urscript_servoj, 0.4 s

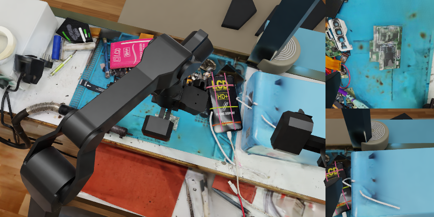R joints -1 70 74 -44 1 0, 355 -237 289, 77 -2 -64, -3 -100 1, 86. L joints -26 124 110 -77 1 65, 372 47 94, -2 0 -100, -100 2 2, 86. Camera 150 -6 751, 32 9 -94, 27 -96 0
servoj([-0.0101, 1.2218, 1.2946, -0.7635, 0.0132, 0.0019]) # right
rq_move(0) # right
servoj([-0.4527, 2.1658, 1.9154, -1.3424, 0.0095, 1.1324]) # left
rq_move(0) # left

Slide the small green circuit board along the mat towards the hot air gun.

servoj([-0.4503, 2.1835, 1.7779, -1.1859, 0.0092, 1.1346]) # left
rq_move(88) # left
